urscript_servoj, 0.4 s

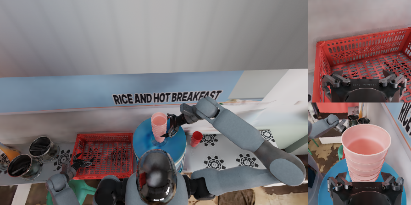R joints -70 -43 61 118 102 -28 -56, 290 -43 529, 3 69 -72, 100 -6 -1, 90. L joints 111 -68 -90 -113 -13 29 67, 295 474 151, 74 -28 -61, -35 -94 1, 102. Camera -120 9 1395, 56 -2 -83, -5 -100 -1
servoj([-1.2209, -0.7583, 1.0714, 2.0641, 1.7867, -0.4957, -0.9808]) # right
rq_move(30) # right
servoj([1.9457, -1.1858, -1.5782, -1.9679, -0.2226, 0.5084, 1.1725]) # left
rq_move(0) # left

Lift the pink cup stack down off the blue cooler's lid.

servoj([-1.2188, -0.7643, 1.0690, 2.0646, 1.7878, -0.4963, -0.9797]) # right
rq_move(80) # right
